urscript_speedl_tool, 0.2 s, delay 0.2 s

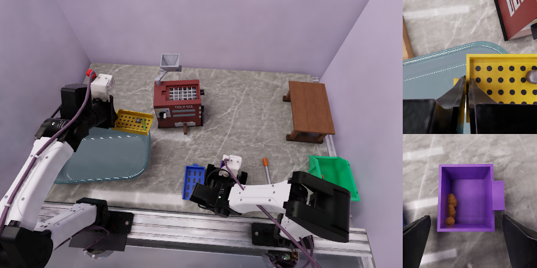R 93 823 281, 20 54 82, 97 0 -24, 85. L -289 640 436, 14 62 77, 98 0 -18, 3. Camera 849, 1 87 50, 100 -1 0

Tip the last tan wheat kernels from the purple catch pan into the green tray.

speedl(in_tool([0.000, 0.000, 0.000, 0.00, 0.00, 0.00]), a=5) # right
rq_move(0) # right
speedl(in_tool([-0.053, -0.094, 0.027, -0.26, 0.03, 0.27]), a=5) # left
rq_move(255) # left
